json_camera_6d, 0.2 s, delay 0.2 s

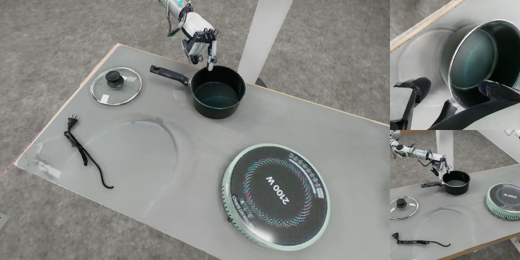R 24 -231 629, 21 72 67, 54 48 -69, 68, tips 1 22 159, -1 115 166, -13 67 90, -30 69 81, -48 69 74. Camera 559, 2 -46 -89
{"arm": {"position": [0.024, -0.231, 0.629], "rotation": [0.814, -0.507, 0.283, 0.540, 0.481, -0.691], "gripper": 0.068, "thumb": [0.001, 0.022, 0.159], "index": [-0.001, 0.115, 0.166], "middle": [-0.013, 0.067, 0.090], "ring": [-0.030, 0.069, 0.081], "little": [-0.048, 0.069, 0.074]}}

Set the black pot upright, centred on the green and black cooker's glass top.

{"arm": {"position": [0.026, -0.216, 0.652], "rotation": [0.814, -0.511, 0.277, 0.537, 0.478, -0.695], "gripper": 0.054, "thumb": [0.000, 0.027, 0.159], "index": [-0.002, 0.109, 0.165], "middle": [-0.013, 0.067, 0.090], "ring": [-0.030, 0.069, 0.081], "little": [-0.048, 0.069, 0.074]}}
